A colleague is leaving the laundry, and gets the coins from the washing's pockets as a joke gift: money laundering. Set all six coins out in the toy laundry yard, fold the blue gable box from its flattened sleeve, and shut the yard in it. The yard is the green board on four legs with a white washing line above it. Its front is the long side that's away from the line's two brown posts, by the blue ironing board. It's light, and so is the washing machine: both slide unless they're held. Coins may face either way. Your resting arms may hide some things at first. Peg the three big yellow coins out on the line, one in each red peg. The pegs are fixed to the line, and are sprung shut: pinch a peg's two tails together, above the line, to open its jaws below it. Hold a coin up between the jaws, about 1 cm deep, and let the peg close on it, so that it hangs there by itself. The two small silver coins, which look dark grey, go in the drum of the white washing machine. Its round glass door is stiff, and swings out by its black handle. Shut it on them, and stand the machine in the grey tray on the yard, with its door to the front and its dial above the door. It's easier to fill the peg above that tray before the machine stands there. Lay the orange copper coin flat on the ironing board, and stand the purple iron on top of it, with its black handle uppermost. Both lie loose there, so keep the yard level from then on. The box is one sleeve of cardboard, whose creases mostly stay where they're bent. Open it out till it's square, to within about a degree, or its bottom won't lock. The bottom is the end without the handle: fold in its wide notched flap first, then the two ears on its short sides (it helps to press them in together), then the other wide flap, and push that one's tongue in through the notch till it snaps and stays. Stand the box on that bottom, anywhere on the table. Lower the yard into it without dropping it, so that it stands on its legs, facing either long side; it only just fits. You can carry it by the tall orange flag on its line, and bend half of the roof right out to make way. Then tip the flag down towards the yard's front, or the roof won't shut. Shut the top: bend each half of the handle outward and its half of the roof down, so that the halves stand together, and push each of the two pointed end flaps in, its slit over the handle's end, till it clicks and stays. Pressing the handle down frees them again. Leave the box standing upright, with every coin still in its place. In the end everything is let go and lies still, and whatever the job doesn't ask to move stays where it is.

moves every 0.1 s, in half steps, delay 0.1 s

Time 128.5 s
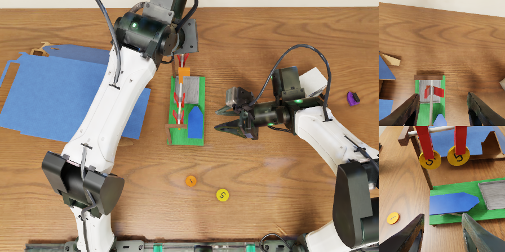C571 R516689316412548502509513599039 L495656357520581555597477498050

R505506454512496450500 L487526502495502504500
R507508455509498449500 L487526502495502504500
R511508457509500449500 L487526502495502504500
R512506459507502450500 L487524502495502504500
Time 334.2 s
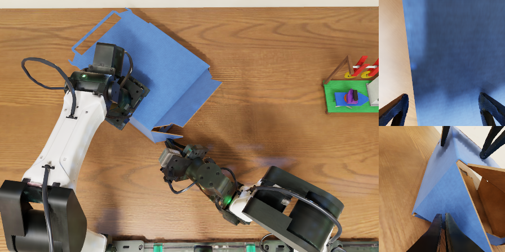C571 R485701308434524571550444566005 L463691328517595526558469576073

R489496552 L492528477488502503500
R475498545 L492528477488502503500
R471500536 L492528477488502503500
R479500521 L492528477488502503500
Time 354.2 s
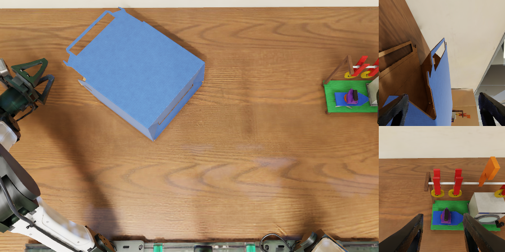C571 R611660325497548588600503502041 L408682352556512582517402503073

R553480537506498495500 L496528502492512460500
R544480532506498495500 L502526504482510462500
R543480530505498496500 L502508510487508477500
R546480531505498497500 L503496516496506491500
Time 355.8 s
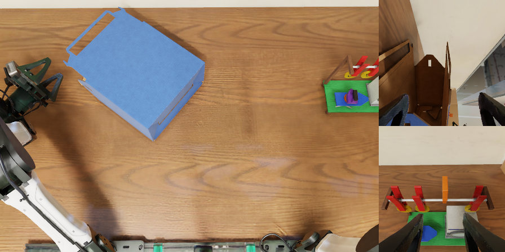C571 R629659334498546589600502501042 L408691357559502580496400505073

R510492513 L500482509507504506500
R510492513 L500482509507504506500
R510492513 L500482509506504504500
R509494509 L500482509506504504500
R505496506 L503488505505504502500
R502498504 L504490503
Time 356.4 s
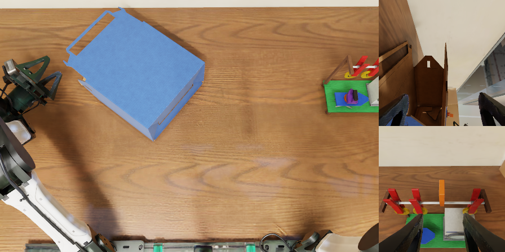C571 R630658335499546589600501501042 L407690358559501580497400504073

L502492504
L503492505
L502492504
L502490504
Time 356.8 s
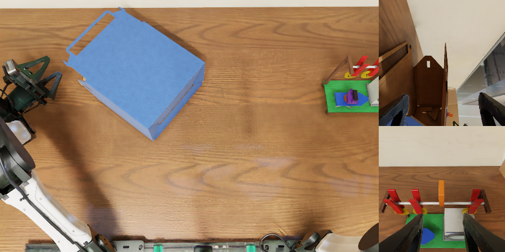C571 R630658335499546589600501501042 L407690358559501580497400504073

L502490504
L502490504
L502490504
L502490504
L502490504
L504492503
L504496500
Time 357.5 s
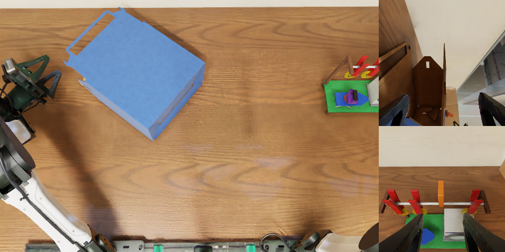C571 R630658335499546589600501501042 L407690359559500580497400503073

L504498500
hold
hold
R499512521504500500500 L511500515501502502478
R495526540507500501500 L522500532501504502478
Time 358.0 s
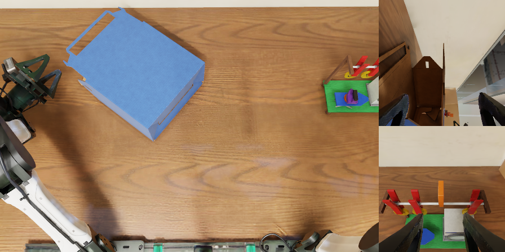C571 R631658335499545589600500501042 L407689359560500580498400502067

R492534530 L520500528501502502490
R484550527494502512500 L518502529
R489552527494504510500 L513504532
R489546523494504510500 L507504528
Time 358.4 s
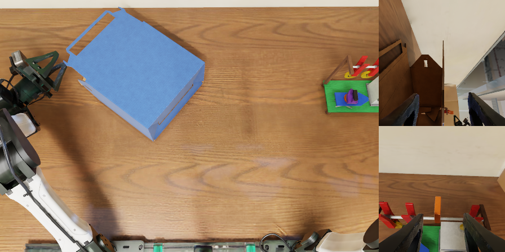C571 R631658342499540592600497503042 L412689363563500578498400502051

R492544521494504510500 L510504526
R496536520494506507500 L508502525
R494534520494506505500 L508502525
R495526513494504505500 L502502519
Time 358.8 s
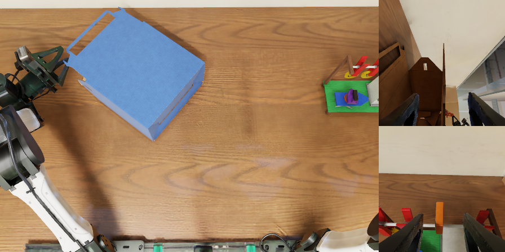C571 R630662346498540591600499503042 L415689367563500578498400502051

R499518507495504504500 L501504517
R499510503497504504500 L501504517
R499506503 L504504518
R499504503 L506502517
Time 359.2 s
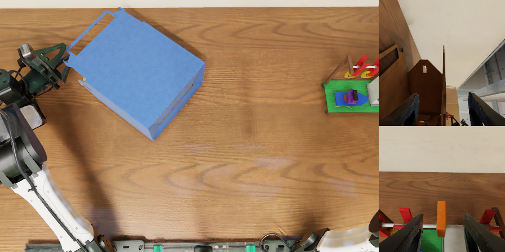C571 R630664347498542591600500503042 L416689370563500578497400502051

R499504503 L504502518
R499504503 L500502513
R499504503 L498502510
R499504503 L494504507
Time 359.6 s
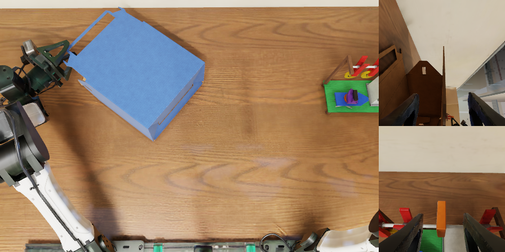C571 R630664347498542591600500502042 L418689371563500578497400502051

R498504501 L494504505
L495504504
L495502504
L495502504
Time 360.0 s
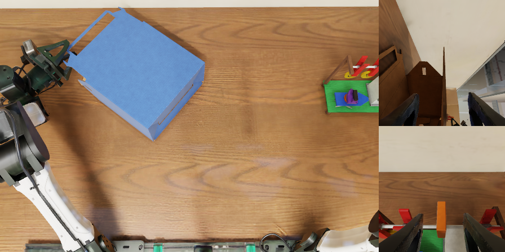C571 R630664347499542591600501501042 L417689372562500578497400502051

L495502504
L495502504
L495502504
L497502504
hold
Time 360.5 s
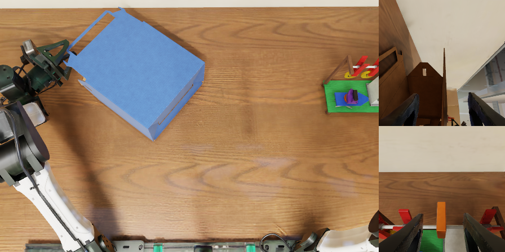C571 R630664348499542591600501501042 L417689372562501579498400502051

hold
hold
L500502500500500500460
L500502500500500500460
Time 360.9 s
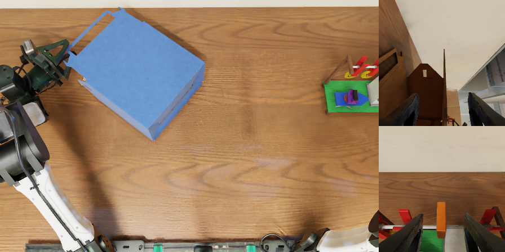C571 R630664348499542591600501501042 L417689372561501579499400502041

L500500500500500500471
L500500500500500500488
hold
hold
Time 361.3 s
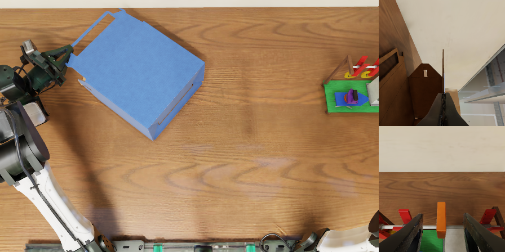C571 R630664348499542591600501501042 L417690372561501579499400502003

hold
hold
hold
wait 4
L504484498508500512498
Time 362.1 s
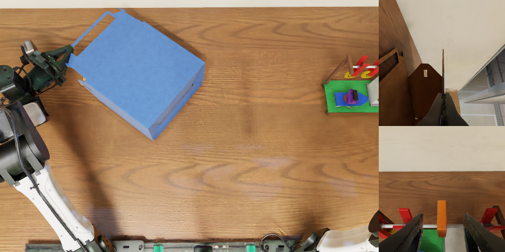C571 R630665347499543590600501501042 L417690372561501579499400502003

L505472497518500525498
L508456498528500535498
L509440496536500543498
L513428494542500547498
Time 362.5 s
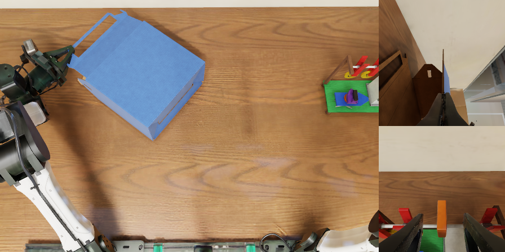C571 R630665347499543590600501501042 L418690373561503579507400498003

L517424494543502548498
L521428492540502547498
L522432490540502547498
L525434488543502548498
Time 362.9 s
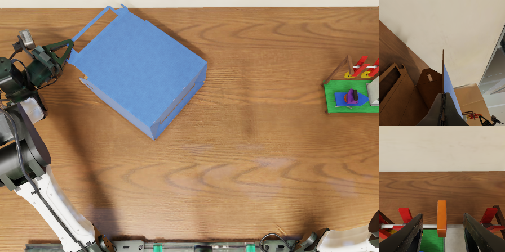C571 R630665347499543590600501501042 L419683373562502579527406481003

L529436486542502547498
L532442483539502546498
L533444482537504546498
L536442478539504546498
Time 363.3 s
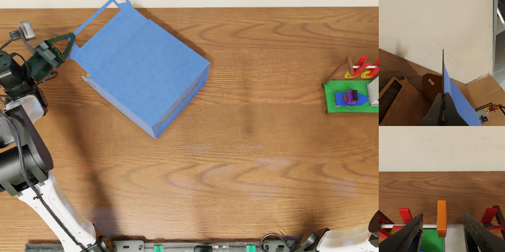C571 R630665347499543590600501501042 L423676373563501578546419464003

L539440475542504547498
L544442472539504546498
L546444471538504544498
L549442468541506545498
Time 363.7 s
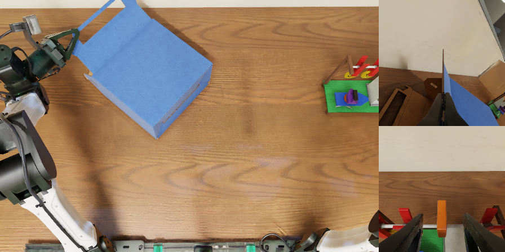C571 R630665347499543590600501501042 L429669371564501577561438450003

L550442465540506543498
L557438457538506544498
L565432449540504543498
L573424443543506544498
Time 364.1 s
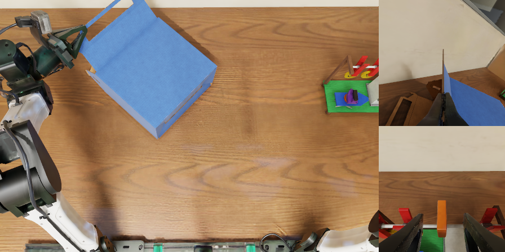C571 R630665347499543590600501501042 L437661368566501575569461439003

L574424441542506542498
L578428430539504539498
L582430421536502538498
L558452439526502527498
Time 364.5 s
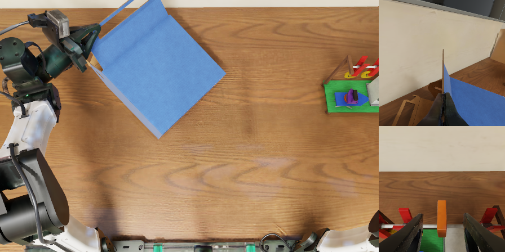C571 R630665347499543590600501501042 L449649360569501573572487432003

L529474464519500517498
L503502483508498507498
L497512488
L498508487
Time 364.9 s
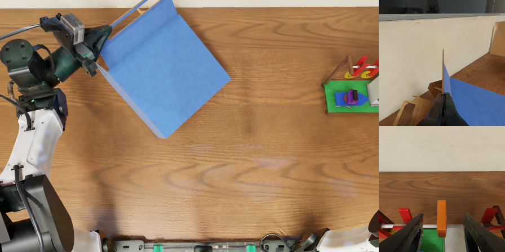C571 R630665347499543590600501501042 L456644355570500571571501430003

L498506487
L498506486
L498506486
L498506486
L498506487
L498506487
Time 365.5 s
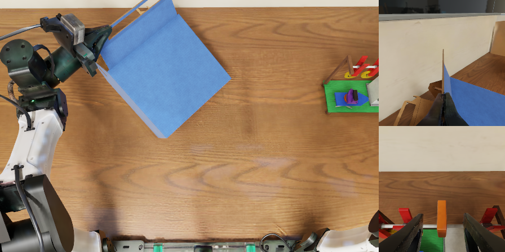C571 R630665347499543590600501501042 L456644355570500571571501430003

L500502487
L500500487
L500500487
L500498487
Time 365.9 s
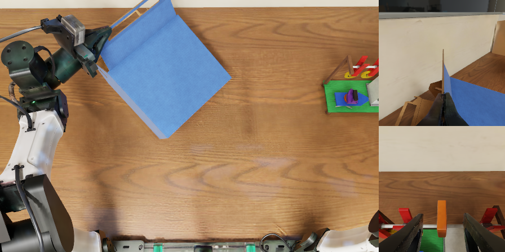C571 R630665347499543590600501501042 L456645355569501572572501431003

L500498487
L500498487
L501498488
L501498493
L500498496
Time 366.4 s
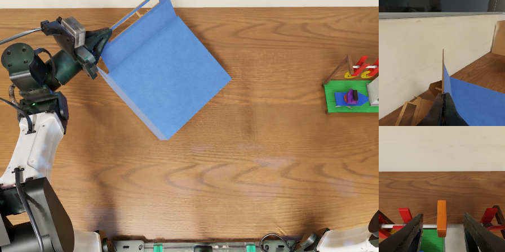C571 R630665347499543590600501501042 L456645354569501572572501431003

hold
L500498496
L500498496
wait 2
L519486480504502505498
L539472461510502511498
L554460450514502516498
L564460448518502516498
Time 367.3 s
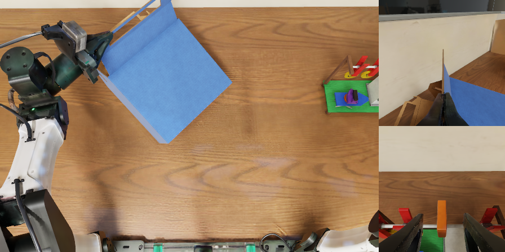C571 R630665347499543590600501501042 L458642349570501572572504430003

L565472449518500516498
L557482453514496516498
L556488456511494515498
L558492455511492515498
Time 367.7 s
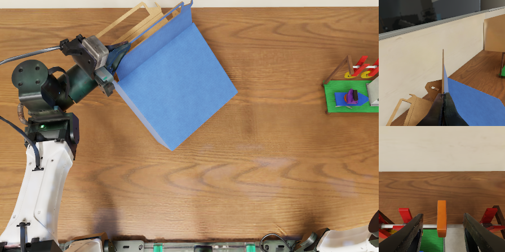C571 R630665347499543590600501501042 L470635338572500569568517429003

L558494455511492515498
L556500456511492515498
L555506458512492516498
L538510473510490513498
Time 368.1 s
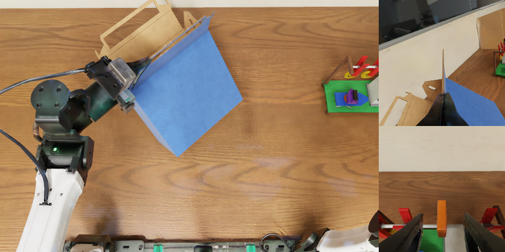C571 R630665347499543590600501501042 L481632327573499568566527430003

L537516476510490513498
L539522475509490514498
L548524466510490515498
L549526463510490517498
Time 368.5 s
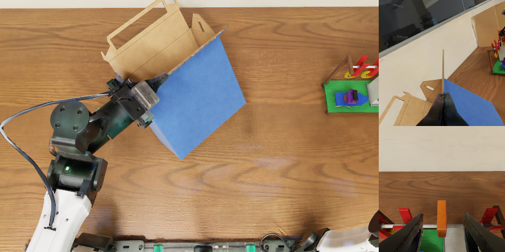C571 R630665347499543590600501501042 L491633318574499567563539432003

L546528467513488518498
L545530468513486518498
L542538471514486520498
L540542472515486522498
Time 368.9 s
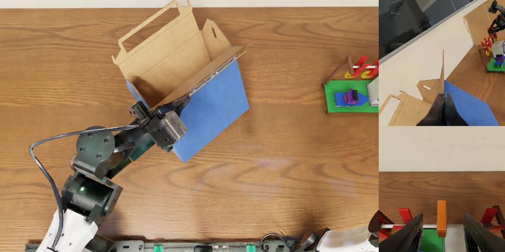C571 R630665347499543590600501501042 L500635309575499566559548435003

L539548475516484524498
L541550474518484525498
L539552475518484525498
L536552474519484526498
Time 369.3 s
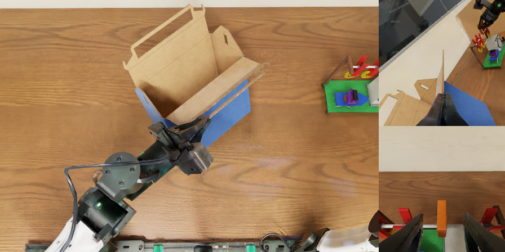C571 R630665347499543590600501501042 L509640300575499566553561441003

L534552477520482528498
L531554481524482531498
L523554492528482535498
L514556498532482540498
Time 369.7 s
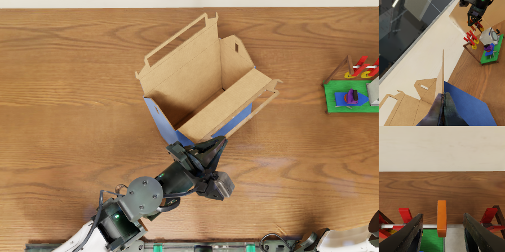C571 R630665347499543590600501501042 L517647292575498566544575451003

L508556503536484543498
L506558504535486545498
L506558504535486545498
L506558504534488544498
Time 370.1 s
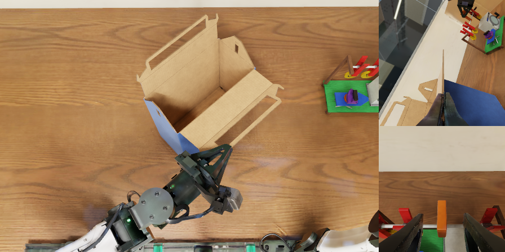C571 R630665347499543590600501501042 L519652290574498567532589467003

L503558505533488542498
L501554506530490539498
L501548506525490535498
L499536507516492525498
